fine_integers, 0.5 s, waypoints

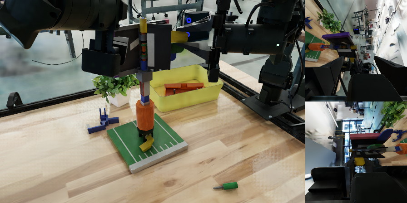R -3 -92 306, 58 82 -1, -4 1 -100, 23. L -24 32 369, 69 -67 -27, 15 -23 96, 76. Camera -391 168 452, 75 -37 -55, -45 -89 0
-281,-9207,30567,-15157,5132,-4476,2348,-2381,3186,36926,17609,6782,5929,7618

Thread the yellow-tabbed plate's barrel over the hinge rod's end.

-274,-9236,30106,-15119,5155,-4447,0,-2355,3193,36941,17612,6787,5939,7700
